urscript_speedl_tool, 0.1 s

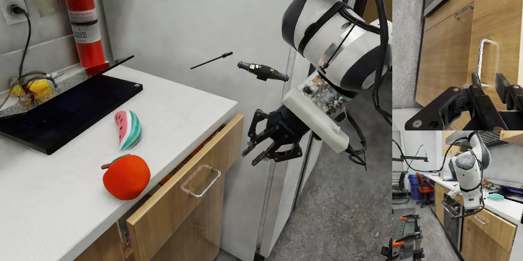R 124 418 491, -63 78 -4, -73 -57 38, 26. Camera 610, 0 58 82, 100 0 0

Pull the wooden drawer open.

speedl(in_tool([-0.012, 0.002, 0.026, -0.07, -0.02, 0.08]), a=5)
rq_move(180)
